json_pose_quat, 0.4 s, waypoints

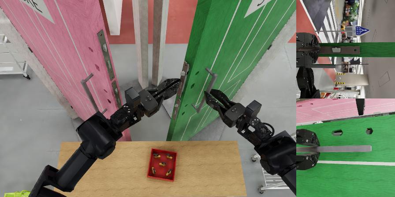R 588 -257 298, 81 57 -17, 58 -82 0, 14. L 578 -122 405, 57 -82 0, -82 -57 0, 6. Camera 149 -3 1148, 44 -1 -90, -4 -100 0
{"right": {"position": [0.588, -0.257, 0.298], "rotation": [0.196, -0.728, -0.229, -0.615], "gripper": 0.014}, "left": {"position": [0.578, -0.122, 0.405], "rotation": [0.327, 0.628, -0.325, 0.627], "gripper": 0.006}}

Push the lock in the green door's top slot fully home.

{"right": {"rotation": [0.196, -0.729, -0.229, -0.615], "gripper": 0.000}, "left": {"position": [0.584, -0.133, 0.405], "rotation": [0.328, 0.627, -0.326, 0.627], "gripper": 0.005}}
